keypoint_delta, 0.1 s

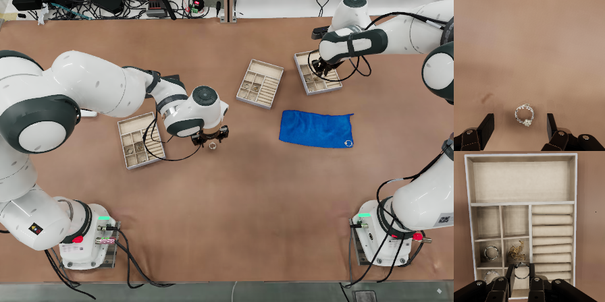R 403 977 726, 4 100 -1, 98 -4 18, 21. L -74 1005 417, -1 100 1, 96 1 27, 68. Camera 1035, -1 93 35, 100 1 0

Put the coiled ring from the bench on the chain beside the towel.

R496515508512499506470502498 L505518500506499498497500495
